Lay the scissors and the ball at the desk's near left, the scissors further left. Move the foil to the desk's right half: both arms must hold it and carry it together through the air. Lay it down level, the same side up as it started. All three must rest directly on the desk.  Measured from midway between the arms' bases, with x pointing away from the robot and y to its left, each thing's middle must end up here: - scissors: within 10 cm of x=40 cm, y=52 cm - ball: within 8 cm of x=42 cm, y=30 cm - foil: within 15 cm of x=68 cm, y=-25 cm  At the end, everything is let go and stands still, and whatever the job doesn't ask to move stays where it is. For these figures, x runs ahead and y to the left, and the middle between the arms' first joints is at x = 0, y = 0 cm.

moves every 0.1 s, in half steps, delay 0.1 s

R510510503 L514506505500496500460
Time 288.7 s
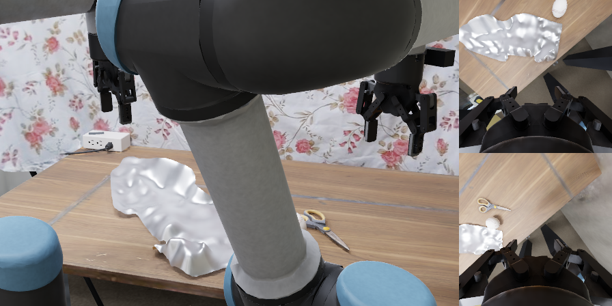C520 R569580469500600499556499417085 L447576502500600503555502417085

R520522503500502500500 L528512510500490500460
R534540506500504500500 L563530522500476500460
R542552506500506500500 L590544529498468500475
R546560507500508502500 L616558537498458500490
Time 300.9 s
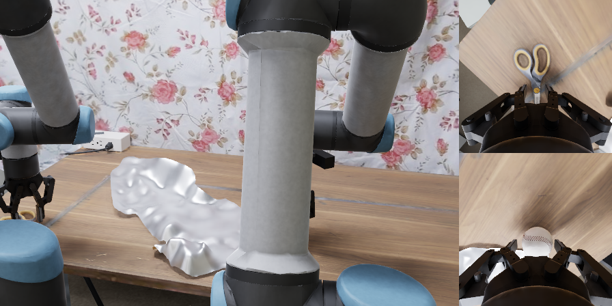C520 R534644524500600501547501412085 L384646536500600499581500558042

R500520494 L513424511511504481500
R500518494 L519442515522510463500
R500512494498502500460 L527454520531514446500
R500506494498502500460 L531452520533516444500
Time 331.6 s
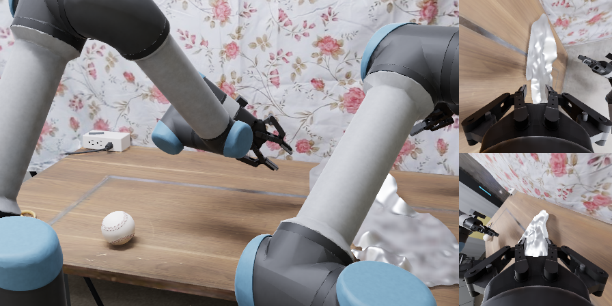C520 R612605584429563532570553548042 L532618560576564505564423504042

done
